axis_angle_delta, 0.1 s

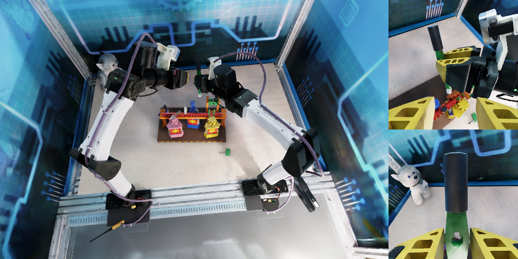R 399 -52 321, 80 48 -35, 35 -86 -36, 19. L 334 20 410, 47 -69 -55, -63 -70 34, 33. Camera -185 9 982, 46 -2 -89, -9 -100 -2

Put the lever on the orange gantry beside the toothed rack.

right position: -3.0 2.6 4.7; rotation: 0.25 -0.80 0.55 16.3; gripper: 0.0
left gripper: 3.4
